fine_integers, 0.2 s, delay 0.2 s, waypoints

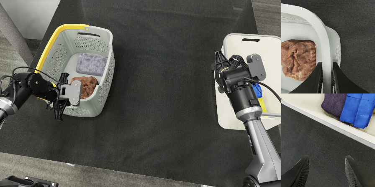R 429 -288 269, 59 -14 -80, -76 -42 -49, 49. L 311 225 180, 24 -28 -93, -97 -6 -23, 11. Camera -15 -58 922, 46 6 -89, 12 -99 0
42910,-28759,26890,-23157,15467,-8691,4897,31124,22478,17977,21846,-21336,5725,1112

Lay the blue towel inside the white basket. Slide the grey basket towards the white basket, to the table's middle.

42685,-24772,27715,-23083,14142,-8900,4973,31081,22422,17922,21890,-21242,5724,0
